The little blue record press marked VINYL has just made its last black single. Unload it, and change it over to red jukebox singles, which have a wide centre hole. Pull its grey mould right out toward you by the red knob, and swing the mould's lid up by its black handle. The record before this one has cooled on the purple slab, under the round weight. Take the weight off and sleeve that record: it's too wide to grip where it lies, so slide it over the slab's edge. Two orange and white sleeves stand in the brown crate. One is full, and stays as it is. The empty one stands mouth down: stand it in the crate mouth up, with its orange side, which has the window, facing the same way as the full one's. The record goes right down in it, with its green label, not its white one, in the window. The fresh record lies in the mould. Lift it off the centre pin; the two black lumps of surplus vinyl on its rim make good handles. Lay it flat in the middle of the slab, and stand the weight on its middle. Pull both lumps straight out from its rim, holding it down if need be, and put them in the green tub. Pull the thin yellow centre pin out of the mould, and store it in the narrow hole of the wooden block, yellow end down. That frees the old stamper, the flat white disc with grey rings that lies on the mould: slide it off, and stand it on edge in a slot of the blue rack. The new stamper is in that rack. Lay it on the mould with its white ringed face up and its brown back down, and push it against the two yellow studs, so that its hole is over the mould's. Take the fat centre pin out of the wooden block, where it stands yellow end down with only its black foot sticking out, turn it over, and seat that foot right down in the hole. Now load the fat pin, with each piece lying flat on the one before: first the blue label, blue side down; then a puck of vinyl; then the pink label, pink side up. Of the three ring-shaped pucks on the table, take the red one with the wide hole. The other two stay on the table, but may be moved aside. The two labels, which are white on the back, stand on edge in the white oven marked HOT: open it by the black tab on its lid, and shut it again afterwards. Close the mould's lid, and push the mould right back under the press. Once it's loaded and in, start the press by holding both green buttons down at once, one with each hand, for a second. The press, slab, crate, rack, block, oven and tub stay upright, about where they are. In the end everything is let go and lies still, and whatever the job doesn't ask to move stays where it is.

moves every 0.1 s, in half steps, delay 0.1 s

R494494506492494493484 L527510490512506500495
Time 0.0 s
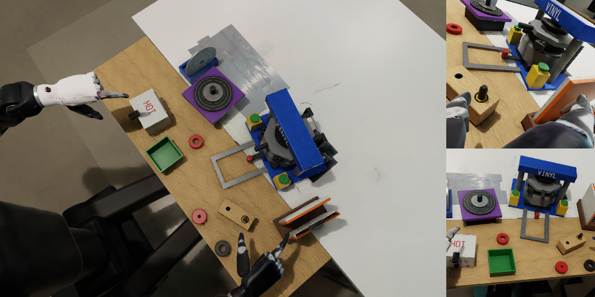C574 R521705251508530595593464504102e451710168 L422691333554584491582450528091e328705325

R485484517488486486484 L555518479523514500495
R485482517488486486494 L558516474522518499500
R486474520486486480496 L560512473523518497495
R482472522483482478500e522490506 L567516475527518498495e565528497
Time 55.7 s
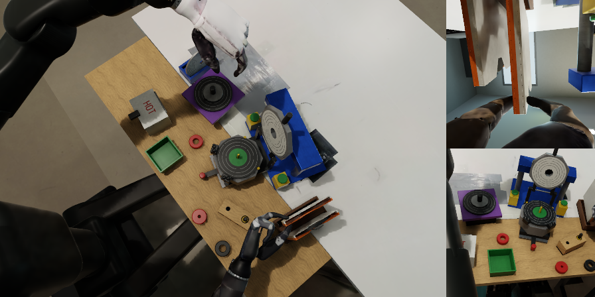C574 R536696258592514537464492593012e474690165 L498638328497596472597496476029e416617341

R497504501
R493506508
R493506508e488518509
R498506499e485518505
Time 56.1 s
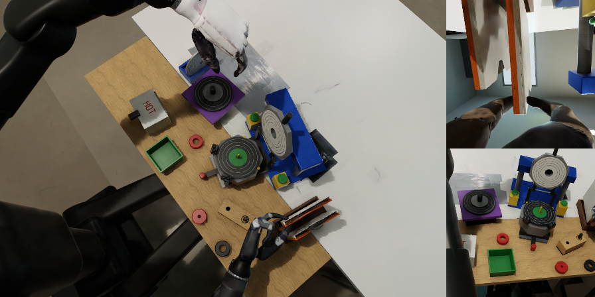C574 R536696258592514537464493593012e474691166 L498638328497596472597496476029e416617341

R502508492
R501508494
R497506501
R494508506
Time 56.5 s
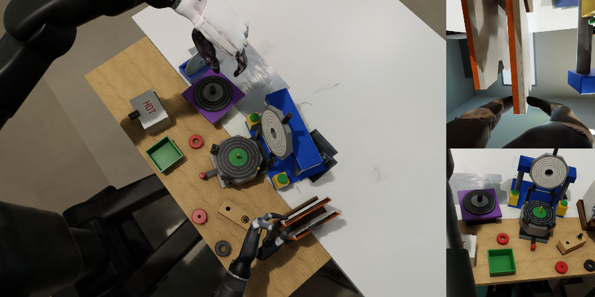C574 R536696258592514538463492593012e472692166 L498638328497596472597496476029e416617341

R494508506
R498506499
R502504492
R502504492e488512500
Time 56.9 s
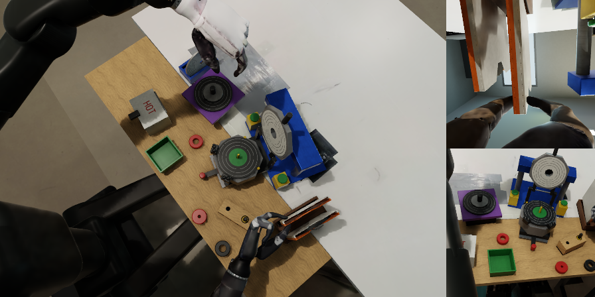C574 R536697258592515537464492593012e472693166 L498638328497596472597496476029e416617341

R499504502e490514505
R496506507
R495506509
R498504499
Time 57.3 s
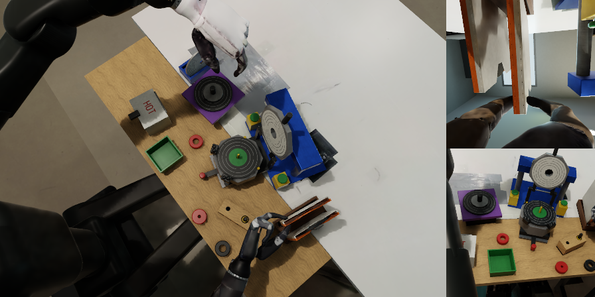C574 R536697258592515537464492593012e471694167 L498638328497596472597496476029e416617341

R502504492
R502504492
R498504499
R499504502
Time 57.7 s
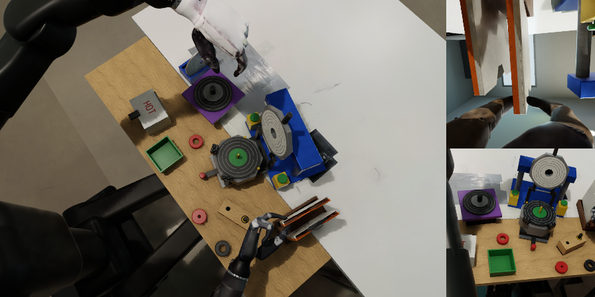C574 R536697258592515537463492593012e471695167 L498638328497596472597496476029e416617341

R499506502
R499510502
R497510498
R493510496
R490510494
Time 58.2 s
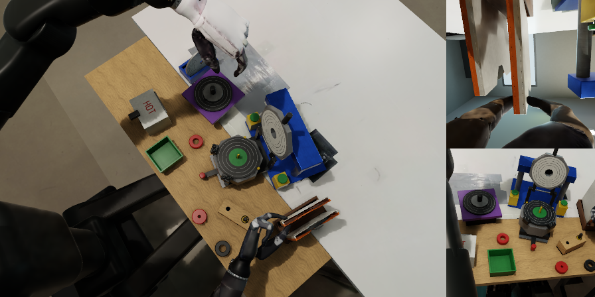C574 R536698258592514537464492593012e471695167 L498638328497596472597496476029e416617341

R490510494496500502493
R498512496496500507493
R504512500495500509493e499502502
R508512502495500509493
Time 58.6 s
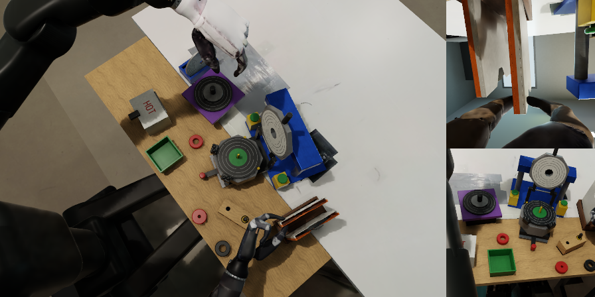C574 R535699258591518538463493593012e470695166 L498638328497596472597496476029e416617341

R510510503495500509493
R510510503495502509493
R510510503495502509493
R509510505495500509493
